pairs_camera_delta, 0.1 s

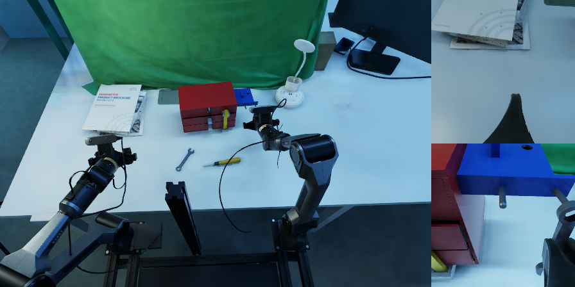R 175 -115 1035, -11 -49 86, 99 -11 7, 10. L -333 28 838, -11 -29 95, 99 -11 8, 59. Camera 914, 0 -54 -84

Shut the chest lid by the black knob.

R: position x=-1 y=-4 z=+1 rotation rx=+0.2 ry=+0.0 rz=+0.0 grip=-10 | L: position x=+0 y=-1 z=-2 rotation rx=+0.1 ry=-0.1 rz=+0.1 grip=+1
